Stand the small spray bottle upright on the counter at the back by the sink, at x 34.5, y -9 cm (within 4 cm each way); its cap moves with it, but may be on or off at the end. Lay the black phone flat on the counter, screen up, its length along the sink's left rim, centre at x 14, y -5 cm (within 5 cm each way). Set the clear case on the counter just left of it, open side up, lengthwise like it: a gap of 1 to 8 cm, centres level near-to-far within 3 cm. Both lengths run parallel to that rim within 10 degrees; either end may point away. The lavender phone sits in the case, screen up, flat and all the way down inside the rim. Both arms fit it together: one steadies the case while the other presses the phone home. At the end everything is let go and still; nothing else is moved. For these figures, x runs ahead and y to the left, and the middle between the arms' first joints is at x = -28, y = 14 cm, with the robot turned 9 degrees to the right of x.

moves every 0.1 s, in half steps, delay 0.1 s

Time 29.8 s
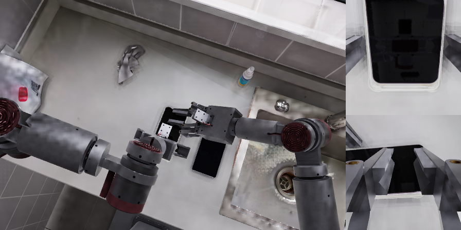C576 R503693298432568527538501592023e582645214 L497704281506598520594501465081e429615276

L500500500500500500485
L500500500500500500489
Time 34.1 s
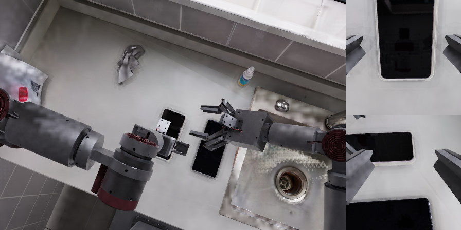C576 R520683293432568528538500592071e593646211 L496694284507598519593500464081e428609280

R511498500500500500506e492500501 L489454546
Re487502500 L494476525
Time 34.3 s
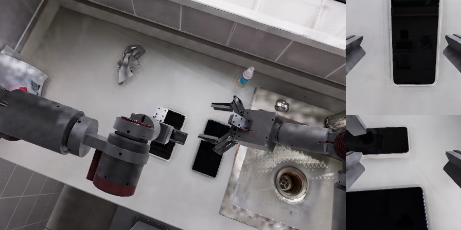C576 R524682293433568528539500592081e595646210 L495688289507598519593500464081e426606282

L499492509
hold
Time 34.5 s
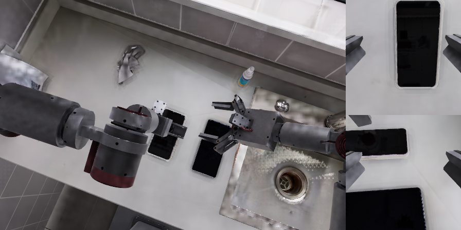C576 R524682293432568529539500592081e594646210 L495686292508598520594500465081e425604284

hold
hold
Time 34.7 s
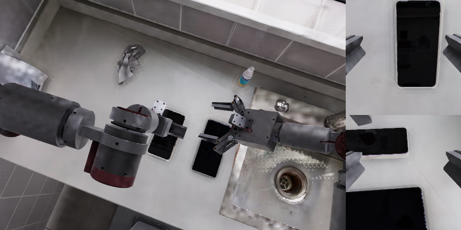C576 R524682293432568528539500592081e594646210 L495686292508598519594500465081e425604284

hold
hold
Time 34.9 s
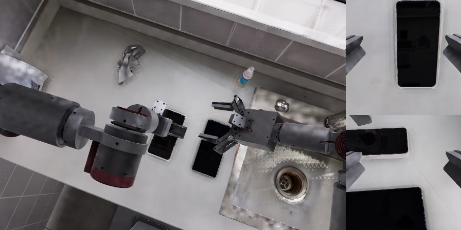C576 R524682293432568528539500592081e594646210 L495686292508598519594500465081e425604284

hold
hold
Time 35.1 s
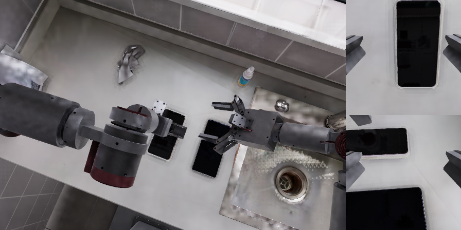C576 R524682293432568528539500592081e594646210 L495686292508598519594500465081e425604284

hold
hold
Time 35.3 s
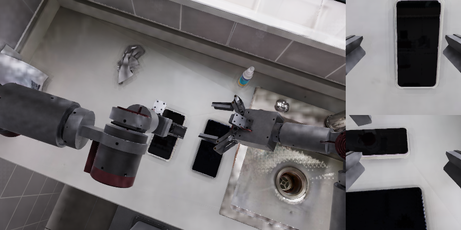C576 R524682293432568528539500592081e594646210 L495686292508598519594500465081e425604284

hold
hold
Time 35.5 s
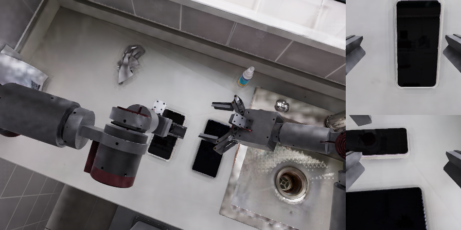C576 R524682293432568528539500592081e594646210 L495686292507598519594500465081e425604284

hold
hold
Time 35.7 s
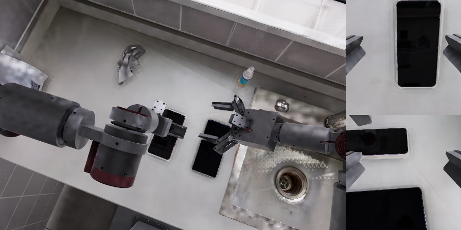C576 R524682293432568528539500592081e594646210 L495686292507598519594500465081e425604284

hold
hold
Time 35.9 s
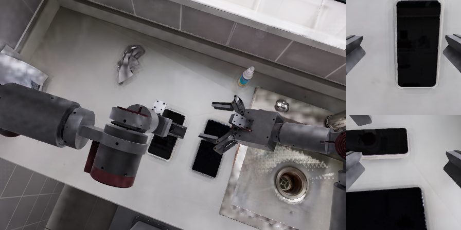C576 R524682293432568528539500592081e594646210 L495686292507598519594500465081e425604284

done
